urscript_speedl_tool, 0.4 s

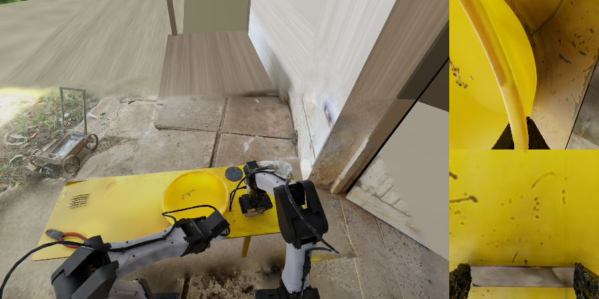R 125 853 427, 0 100 -1, 98 0 20, 77. L -94 795 327, -12 83 55, 15 56 -81, 8. Camera 868, 0 74 67, 100 0 0

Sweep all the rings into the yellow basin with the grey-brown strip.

speedl(in_tool([0.000, 0.000, 0.000, 0.00, 0.00, 0.00]), a=5) # right
rq_move(5) # right
speedl(in_tool([0.000, 0.000, 0.000, 0.00, 0.00, -0.01]), a=5) # left
rq_move(140) # left
